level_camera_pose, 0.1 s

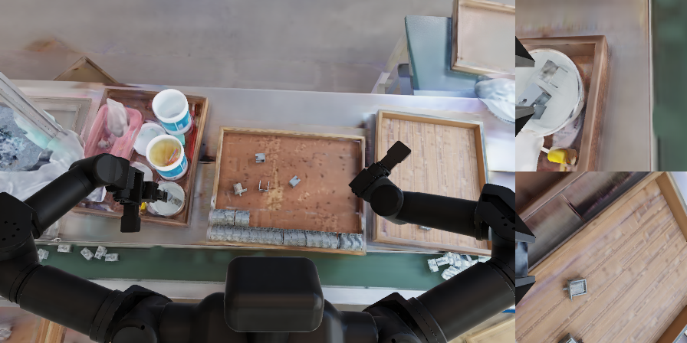R 377 1045 361, 43 87 25, 65 -11 -75, 31. L -320 1108 334, 20 98 9, -98 20 3, 38. Camera 1227, 0 93 36, 100 0 0
R594761340543587525565489425031 L420777333520598509402520503038

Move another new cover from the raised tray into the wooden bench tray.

R601763340543587524571484432000
